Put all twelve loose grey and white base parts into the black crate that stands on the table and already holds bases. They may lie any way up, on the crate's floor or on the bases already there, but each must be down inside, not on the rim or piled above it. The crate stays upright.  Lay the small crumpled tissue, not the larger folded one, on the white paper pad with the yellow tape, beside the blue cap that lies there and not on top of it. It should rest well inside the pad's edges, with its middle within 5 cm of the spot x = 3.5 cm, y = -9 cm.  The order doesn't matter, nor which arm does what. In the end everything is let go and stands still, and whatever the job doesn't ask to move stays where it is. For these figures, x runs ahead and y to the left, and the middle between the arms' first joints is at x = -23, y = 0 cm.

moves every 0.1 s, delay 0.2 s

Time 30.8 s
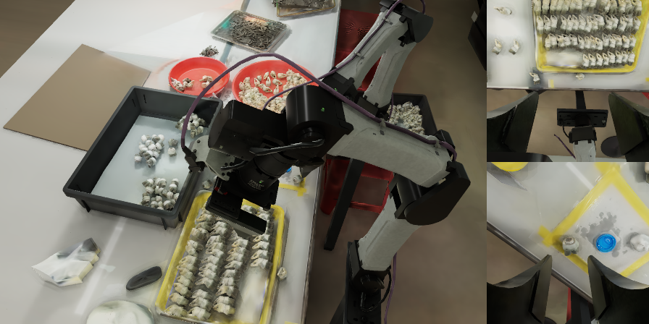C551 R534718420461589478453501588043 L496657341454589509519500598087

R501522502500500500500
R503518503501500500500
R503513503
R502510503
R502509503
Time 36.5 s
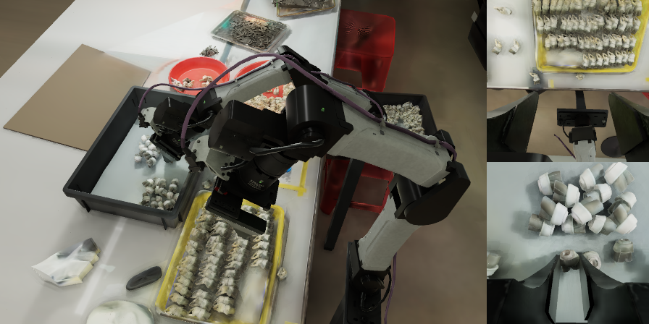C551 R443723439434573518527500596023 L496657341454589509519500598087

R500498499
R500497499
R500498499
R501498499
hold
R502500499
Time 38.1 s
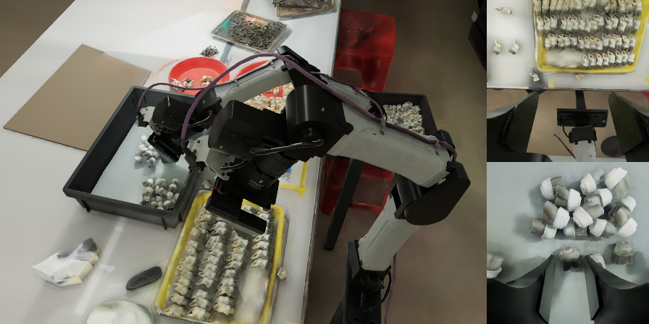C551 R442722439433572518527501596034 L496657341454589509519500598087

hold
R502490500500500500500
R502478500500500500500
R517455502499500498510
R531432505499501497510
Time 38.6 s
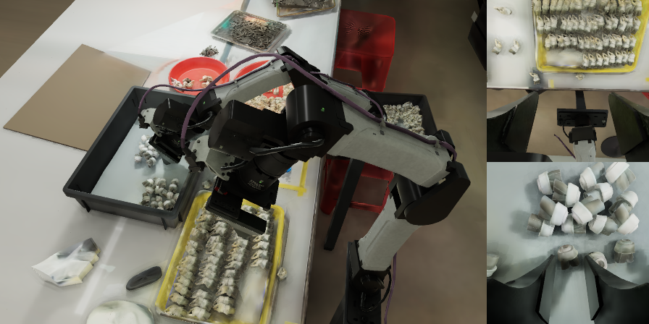C551 R443724439435573518527500596034 L496657341454589509519500598087

R546412507497502499507
R558404508496503500500
R572427510495503498500
R579454510495503495500
R586494509494503488500
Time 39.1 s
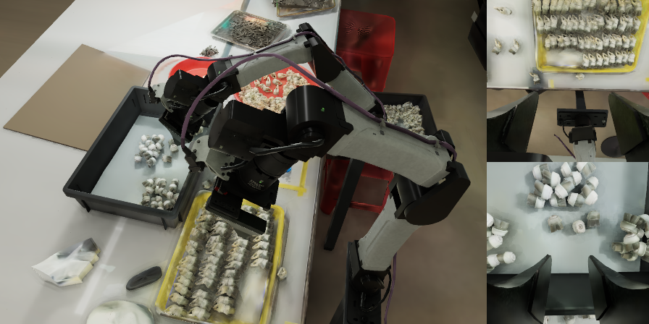C551 R462694443436575518530502595044 L496657341454589509519500598087

R585516506493502485500
R580532504492501484500
R574537503491500486500
R566536504492500491500
R559533504494500496500
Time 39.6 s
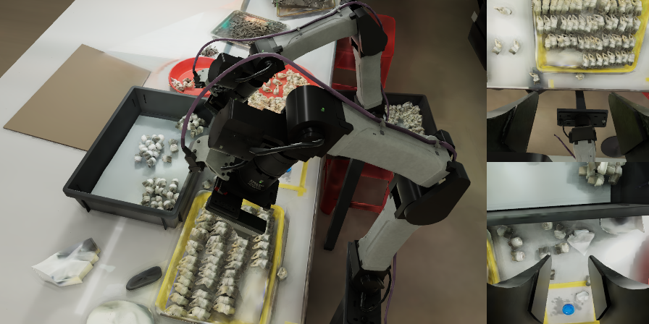C551 R496704449453587518534499594044 L496657341454589509519500598087

R547525503496499498500
R537519502497499499500
R517507498496499501500
R505500495496499502500
R495494493496499504500
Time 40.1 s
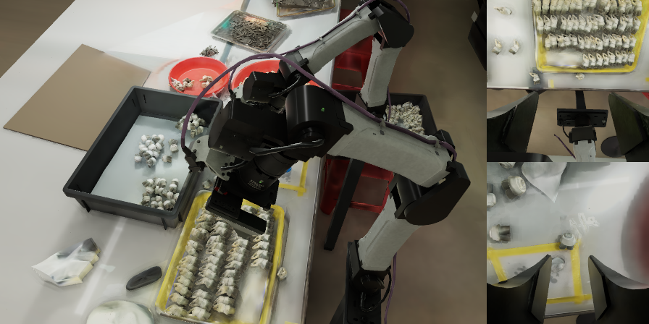C551 R517715453462591518535496594044 L496657341454589509519500598087

R495494493496499503500
R496494494496499503500
R497495494497499502500
R498495495497499502500
R499496496
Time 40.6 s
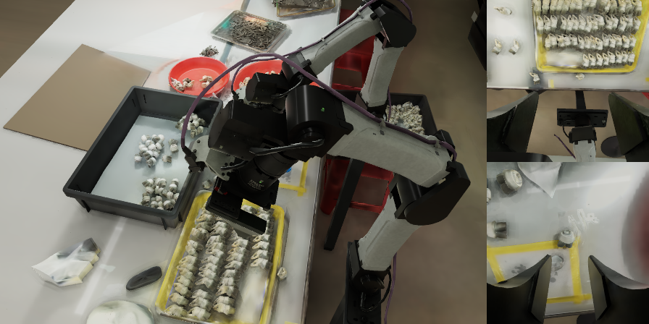C551 R516715452460590516535499594044 L496657341454589509519500598087

R499497497
hold
hold
hold
hold
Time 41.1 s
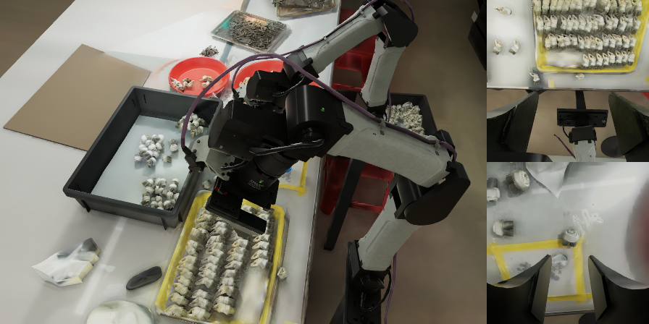C551 R515714451459590515535500594044 L496657341454589509519500598087

R492506500500500503500
R485512499499499505500
R486521500500499504500
R491531502
R498536504501500497500
R502535505502500496500
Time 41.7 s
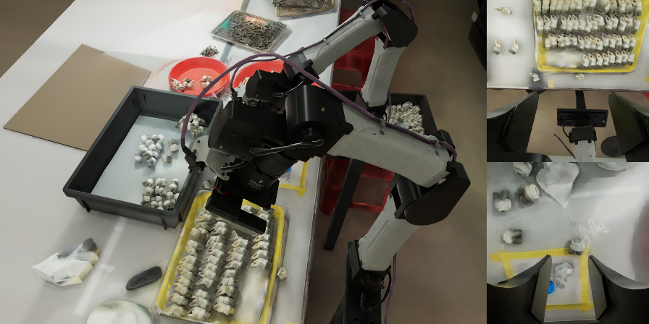C551 R512716450453587513534504594044 L496657341454589509519500598087

R504528506502500495500
R506523506502500495500
R506518506502500495500
R507516506502500495500
R506515506502500495500
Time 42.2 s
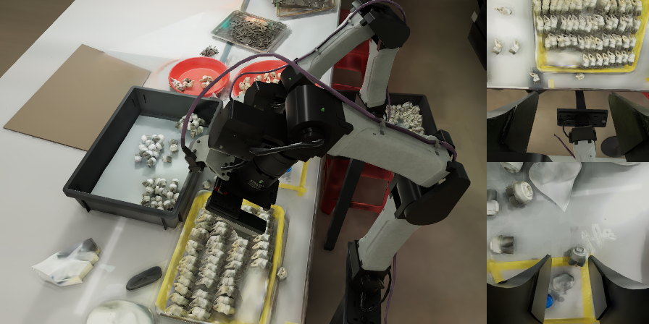C551 R512723450455588513534503594044 L496657341454589509519500598087

R506515506502500495500
R506515506502499495500
R506512506502500496500
R504507504
R501502502
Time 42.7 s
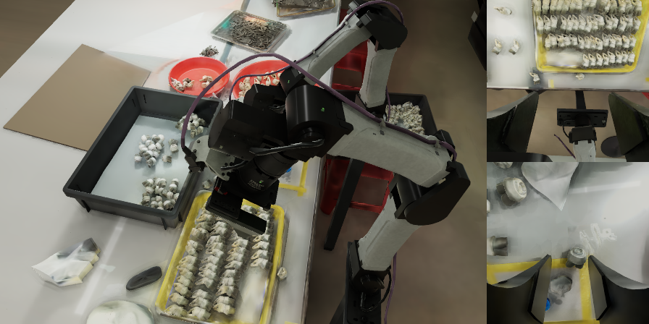C551 R513726451458590514535501594044 L496657341454589509519500598087

hold
hold
hold
R500500501500500500468
R500500501500500500468
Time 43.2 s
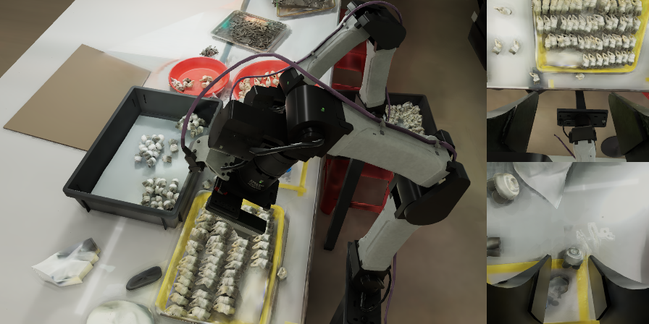C551 R513726452459590514534501594038 L496657341454589509519500598087

R500500501500500500481
R500500500500500500490
R500500500500500500490
R500500500500500500490
R501487500501500498490
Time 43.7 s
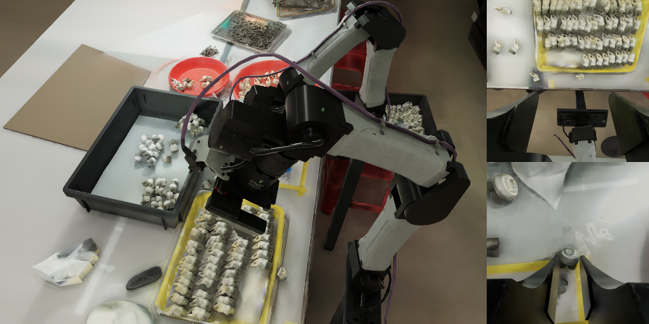C551 R514726452460590515534500594024 L496657341454589509519500598087

R501475500502499495490
R488454497504498495490
R473435494505496497490
R452428488506494505490
R444433487508493509490
R438445483509492511490
R431451479508491513490
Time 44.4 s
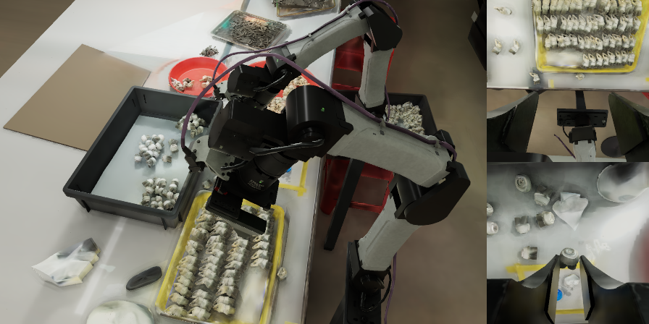C551 R496704448451586514530502595024 L496657341454589509519500598087

R424466476507491513490
R419477474505491514490
R419499474504492513490
R418513472503492514490
R425529473501494514490
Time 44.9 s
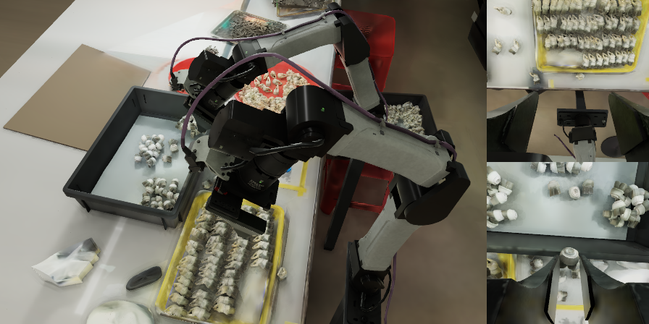C551 R464695440436576511519502598024 L496657341454589509519500598087

R431537474500494515490
R448538478499496512490
R458534480499497511490
R473520484498498508490
R481508486498498507490
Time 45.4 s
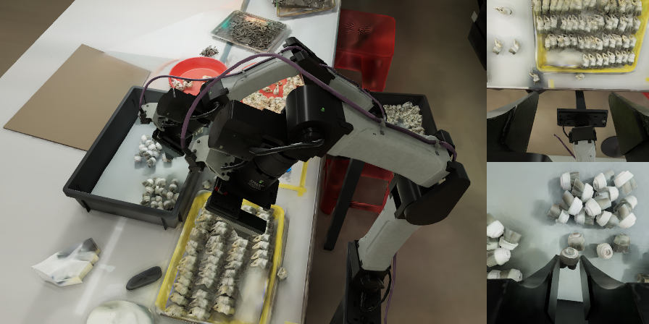C551 R444720435432573511514499599024 L496657341454589509519500598087

R487496488498499506490
R490496489499499504490
R491496489499499504490
R492497490499499503490
R493497490499499503490
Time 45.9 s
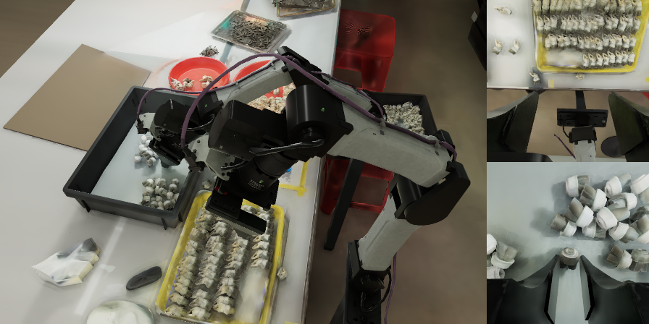C551 R441723434430571510514500599024 L496657341454589509519500598087

R493497490499499503490
R495497491
R497497492
R498497495
R498497498
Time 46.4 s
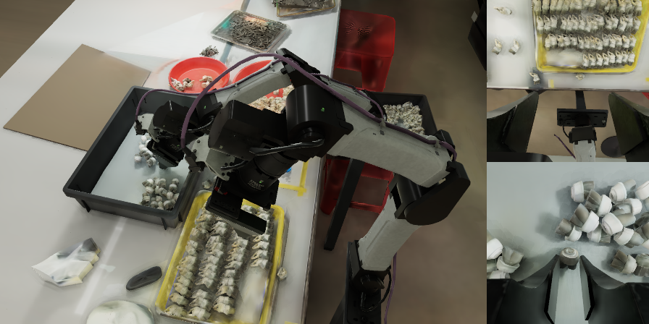C551 R439723432429569509513501599024 L496657341454589509519500598087

R498497500
R499498501
R499498501
R499498501
R499498501
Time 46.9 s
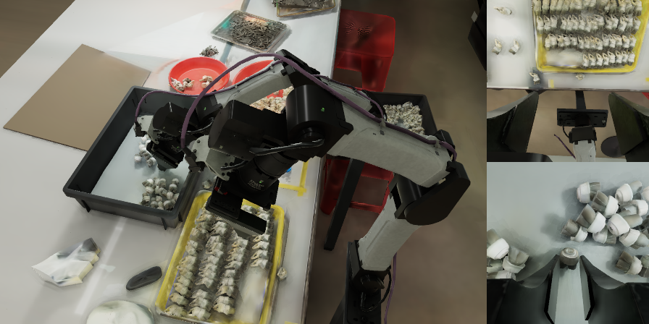C551 R439722431428569509513501599024 L496657341454589509519500598087

R499498501
R499498501
R499498501
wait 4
R500499500500500500514
R500499500500500500511
R500499500500500500508
R501500501
hold
hold
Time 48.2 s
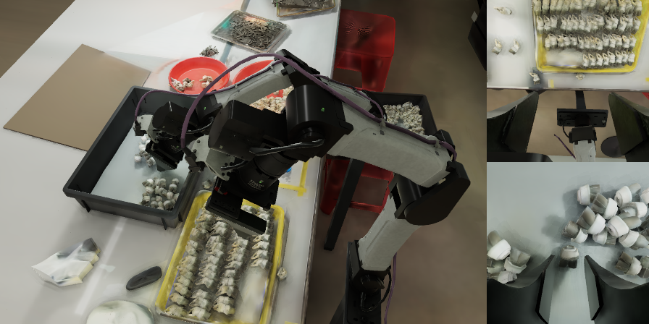C551 R439722431428569508513501599035 L496657341454589509519500598087

R503492500
R505484500500500498500
R518463502500502497514
R532443504500504495514
R550428504500508495509
R561413503499510498500
R575425501499512498500
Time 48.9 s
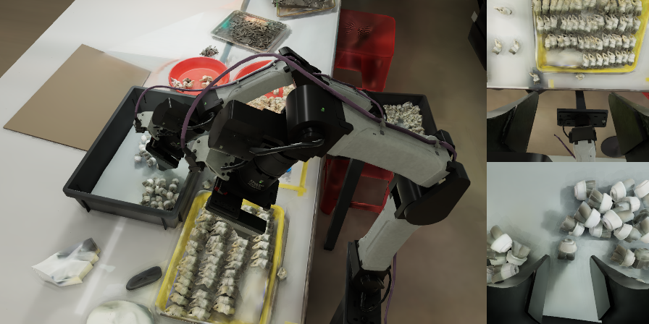C551 R443714432431572510515502599048 L496657341454589509519500598087

R584446502499513497500
R588484503498514491500
R589509504498514487500
R581529504497513486500
R576537504497511488500
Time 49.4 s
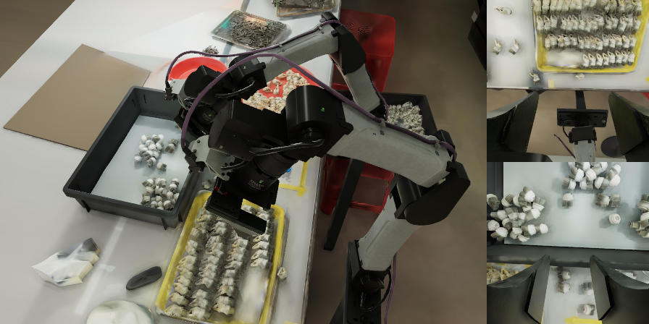C551 R473695427435574513528508596048 L496657341454589509519500598087

R567538505499508492500
R559536506500506496500
R547526507502503499500
R540519509504501499500
R524506509504501501500
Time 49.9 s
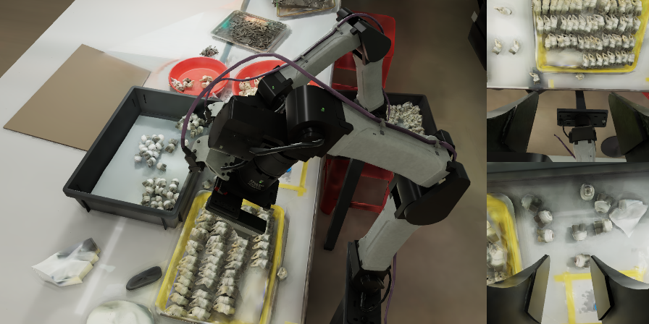C551 R499714428448584516533503594048 L496657341454589509519500598087

R513497508503501502500
R506491507502502503500
R506491508502502503500
R507491508503502502500
R507491509503502502500
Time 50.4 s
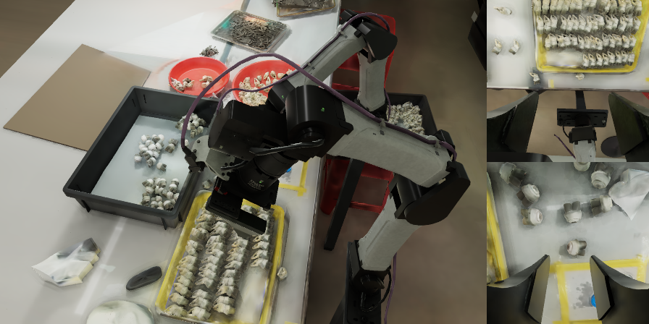C551 R502716428449584516533502594048 L496657341454589509519500598087

R507493507502501501500
R507498506
R506503504
R504504503
R504504502
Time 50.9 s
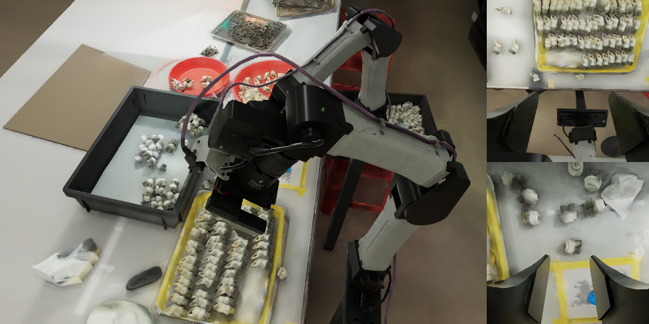C551 R502713429446582518534502594048 L496657341454589509519500598087

R503503501
R503503501
R503503501
R502502501
R501502500
hold
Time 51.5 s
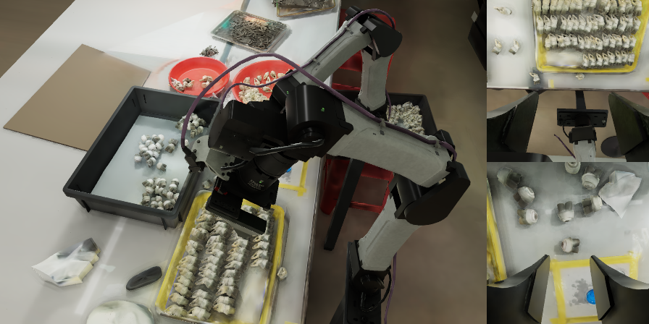C551 R503714430447583518534501594048 L496657341454589509519500598087

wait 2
R495507497499500502500
R489514495498499504500
R489522496499499504500
R487527496499500503500
R489528497
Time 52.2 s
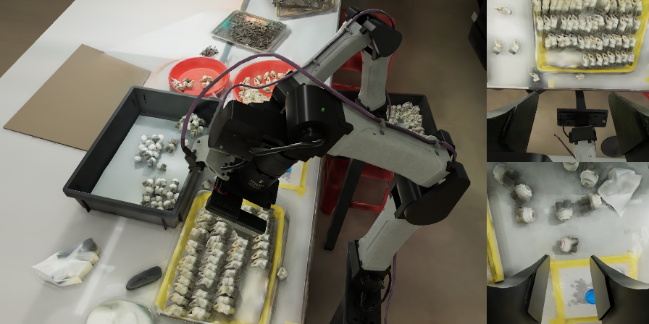C551 R503716430447583518534501594048 L496657341454589509519500598087

R490526499499500502500
R492520500499500502500
R493515500500500501500
R493510499
R493508499
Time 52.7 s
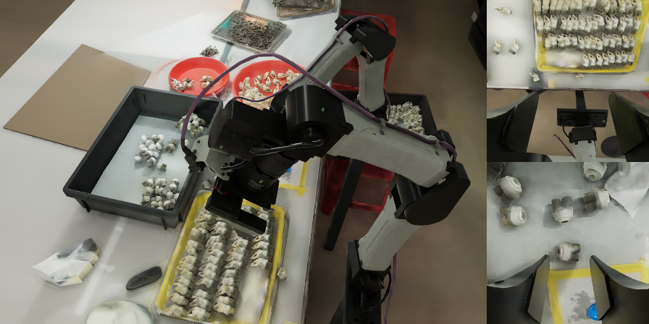C551 R504724430448584519534500594048 L496657341454589509519500598087

R493507500
R493506500
R493506500
R493507500
R495506499
R496503500
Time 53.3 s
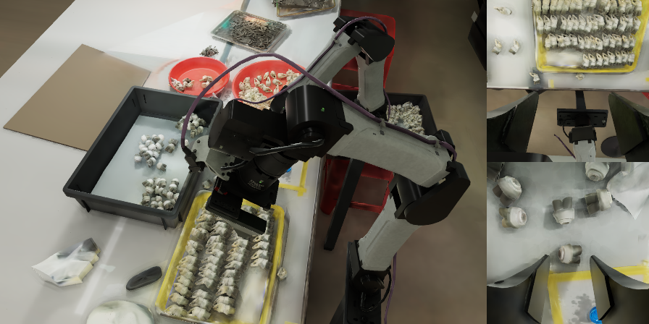C551 R503725429448583519534500594048 L496657341454589509519500598087

R497500501
R498499501
hold
hold
hold
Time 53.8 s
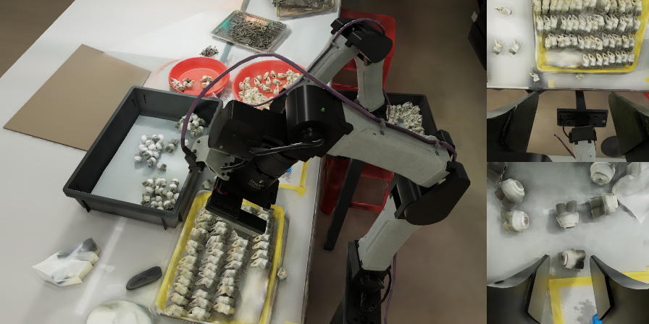C551 R502726429447583518534500594048 L496657341454589509519500598087

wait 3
R501500500500500500464
R501500500500500500464
R501500500500500500479
R500500500500500500488
R500500500500500500488
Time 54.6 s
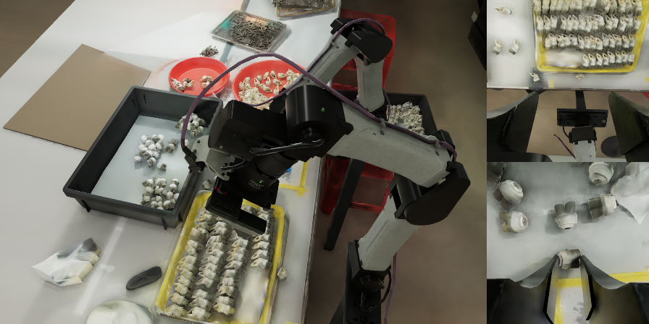C551 R502726429447583519534500594025 L496657341454589509519500598087

R500500500500500500488
R502486503501499498490
R504473507503499495490
R495449512505497495490
R483425514506495496490
R459411511504494505490
R446409510503493510490
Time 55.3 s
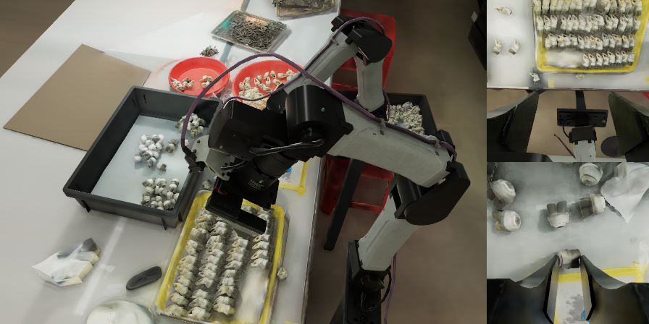C551 R499719432451584522533495594025 L496657341454589509519500598087

R437429511503492510490
R429450512502492508490
R423488512501493504490
R422513510499493502490
R427533506498493503490
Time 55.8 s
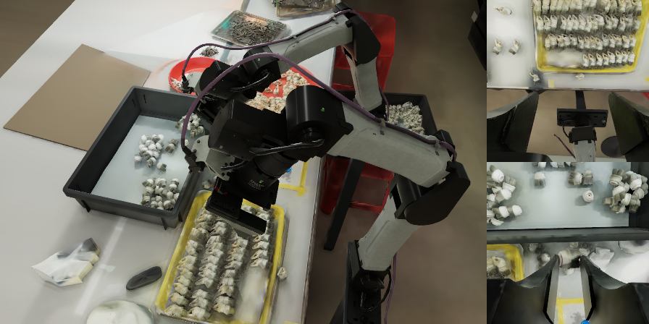C551 R466692439435573521530499595025 L496657341454589509519500598087

R430540501497494507490
R446540497496495508490
R456535493495496509490
R473524492496497506490
R484516492496497504490
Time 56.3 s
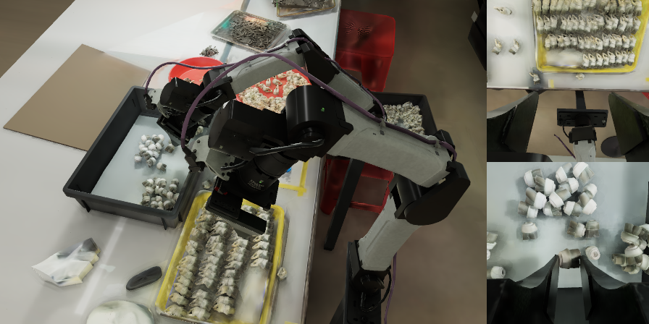C551 R448716444436574521529497596025 L496657341454589509519500598087

R489505492496497504490
R490499492496497504490
R492500493497497503490
R493500493497497502490
R494501494497497502490
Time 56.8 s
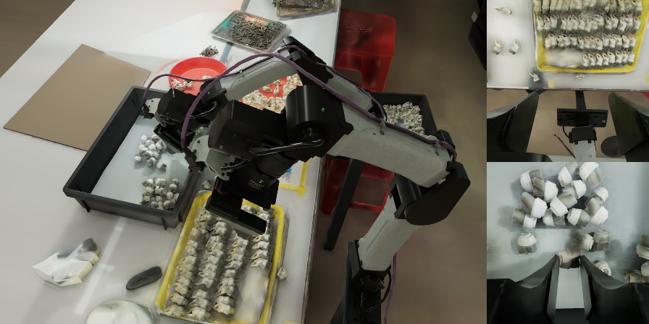C551 R446718444435573521529498596025 L496657341454589509519500598087

R494501493497497502490
R495501494497498502490
R497502496
R498503498
R500503499
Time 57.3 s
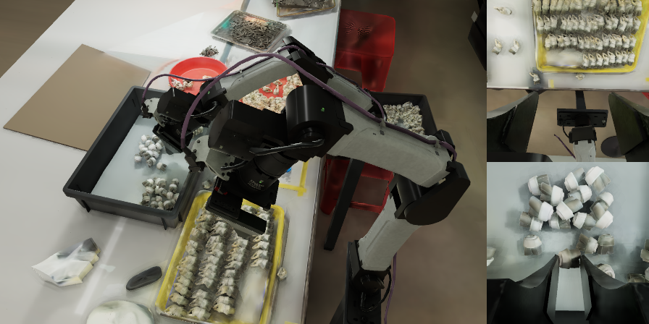C551 R445718442433572518527501596025 L496657341454589509519500598087

R500502500
hold
hold
hold
R500500501500500499514
R501500501500500499509
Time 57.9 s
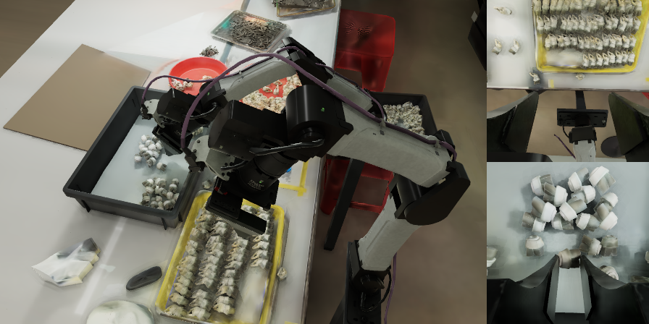C551 R445718442433572517526502597025 L496657341454589509519500598087

R500499501500500500506
R500498500
R500498499
R500498499
R500498499
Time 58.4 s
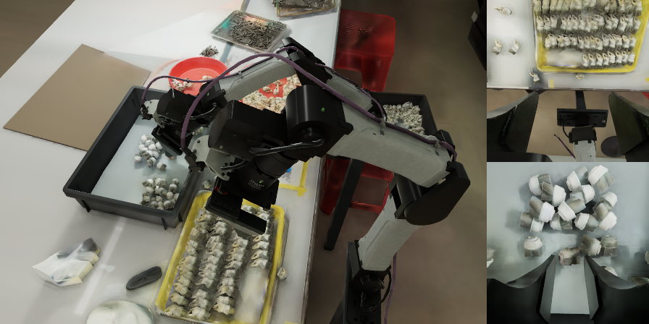C551 R445719442433572517526501596034 L496657341454589509519500598087

R502489500501500499500
R505481500
R519462495501502496515
R532443490501503495515
R546427480500503498509
R556411469498503502500
R565419459497502503500
R572441458496503500500
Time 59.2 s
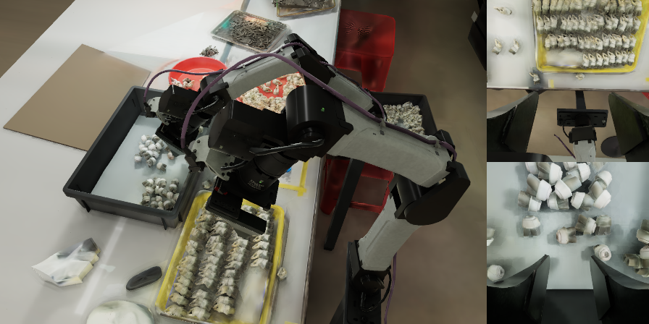C551 R456704436438576516526501597048 L496657341454589509519500598087

R569484462497503495500
R562516468497503492500
R549537477499503493500
R538542483499503497500
R528529491500502500500
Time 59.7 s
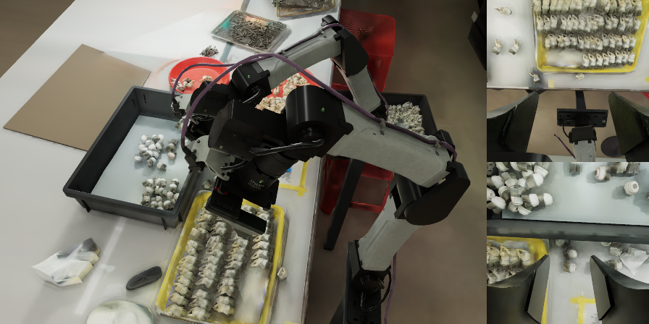C551 R478704421444582511523503597048 L496657341454589509519500598087

R522517496501502502500
R509496497500502505500
R502484498500502507500
R497477498500502508500
R498477499500502508500
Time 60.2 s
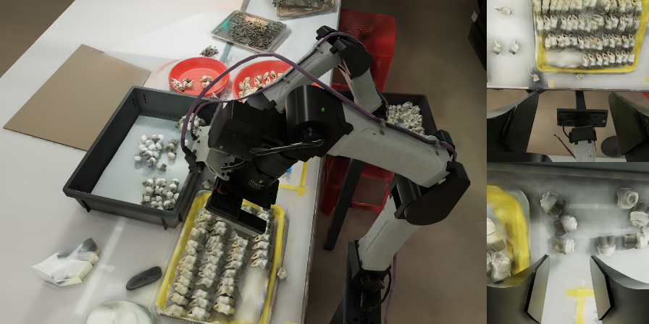C551 R488720419452587512522499597048 L496657341454589509519500598087

R499478499500502507500
R500478500500502507500
R500480500500502506500
R500488501500502503500
R500497501
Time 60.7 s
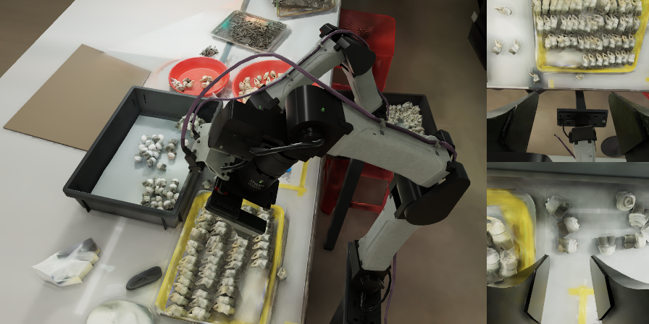C551 R488714418446583512523501597048 L496657341454589509519500598087

R501504501
R501505501
R501505501
R501504500
R501504500
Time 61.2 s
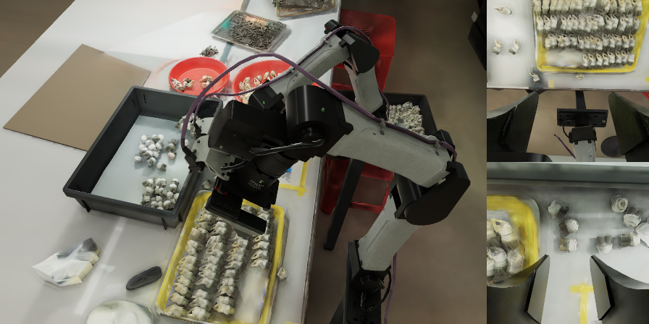C551 R487713419445583513525501597048 L496657341454589509519500598087

R501504500
R501504500
R501504500
R501504500
R501504500
R501503500
R501503500
hold
hold
R499499499
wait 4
R495506497499499502500
R490512495498499504500
R490520495498499504500
R490526496499499503500
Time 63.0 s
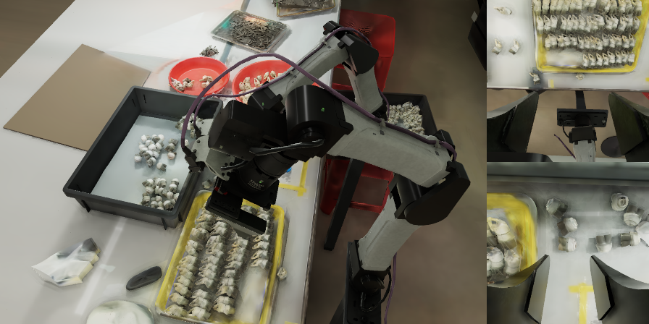C551 R487715419446583513525500597048 L496657341454589509519500598087

R495528499
R499529502
R502524504500500500500
R502518504501500499500
R500512502
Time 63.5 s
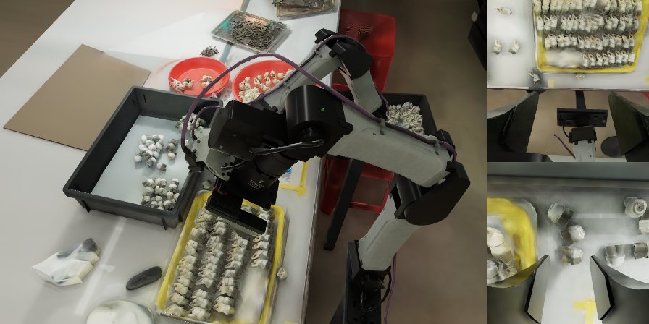C551 R486724418446583513525500597048 L496657341454589509519500598087

R500508502
R500506501
R499504501
R499504502
R499504502
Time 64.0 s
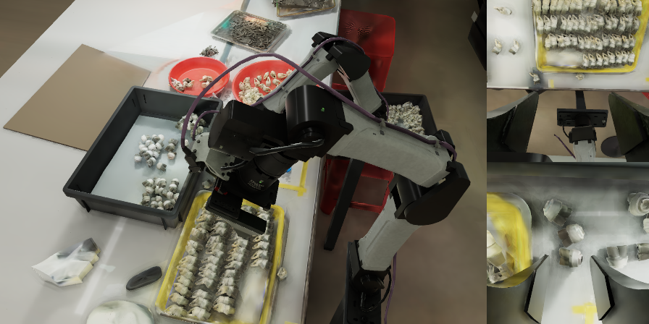C551 R486725418447584514525500597048 L496657341454589509519500598087

R499504501
R501504501
R501503502
R501502501
hold
hold
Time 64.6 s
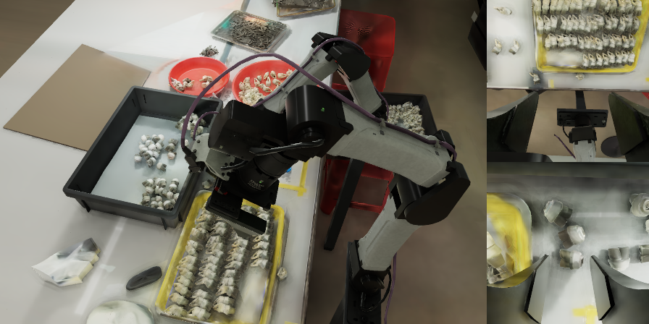C551 R486726418446583513525500597048 L496657341454589509519500598087

hold
hold
R501500501500500500464
R501500501500500500464
R501500500500500500479
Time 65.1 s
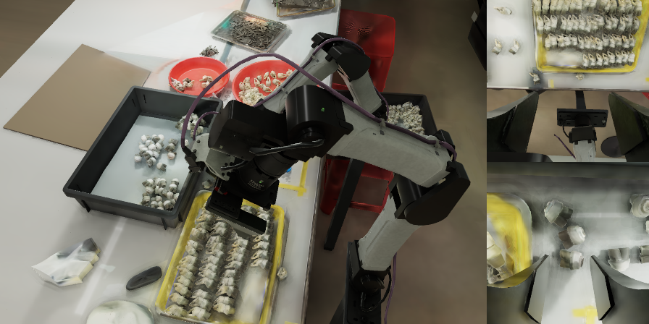C551 R486726418446583513524500597034 L496657341454589509519500598087

R500499500500500501490
R500499500500500500490
R500499500500500500490
R506485503501500499490
R512472505502500497490
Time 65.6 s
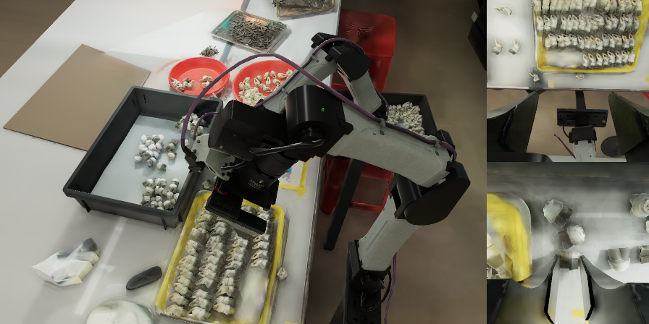C551 R486727418446583513524500597024 L496657341454589509519500598087

R513446510505500497490
R511420514507499498490
R484398513505499508490
R463391513503498515490
R445414518503498517490
R434439527503500515490
